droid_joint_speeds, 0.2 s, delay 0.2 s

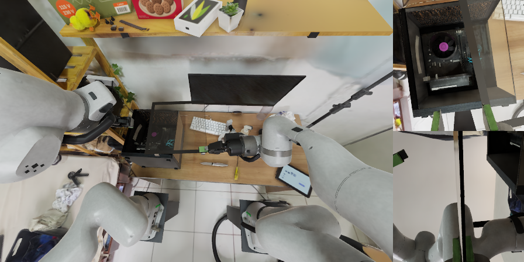R joints 17 -23 -5 -166 93 93 -56, 254 17 390, -15 99 1, 5 2 -100, 5. L joints -30 -69 13 -146 20 97 -21, 287 299 525, 35 0 -94, 0 -100 1, 44. Camera 66 3 971, 43 7 -90, 8 -100 -4

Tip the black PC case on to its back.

[0.21, 0.17, 0.20, 0.06, 0.35, 0.14, -0.13, 1.00, 0.00, 0.00, 0.00, 0.00, 0.00, 0.00, 0.00, 0.50]
